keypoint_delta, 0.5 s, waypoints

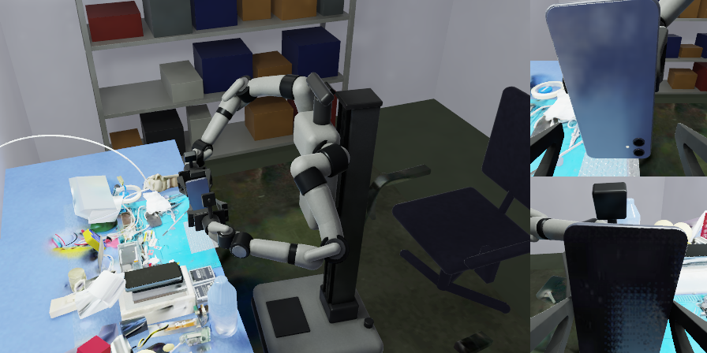R -231 1071 1474, 28 7 -96, -96 6 -27, 74. L -209 1099 1434, -33 0 95, 95 0 33, 89. Base. Camera 1249, 0 56 83, 100 0 0

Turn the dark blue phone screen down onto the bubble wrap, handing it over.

R499507501498488505524478503 L496500507500499500500499500 B500500500
